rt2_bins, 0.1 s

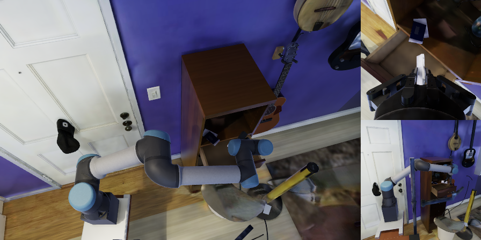R 781 298 81, -22 40 -89, 61 77 19, 18. Camera 446 -258 1325, 1 51 -86, 100 -1 0

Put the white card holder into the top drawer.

0 128 129 124 128 128 128 255
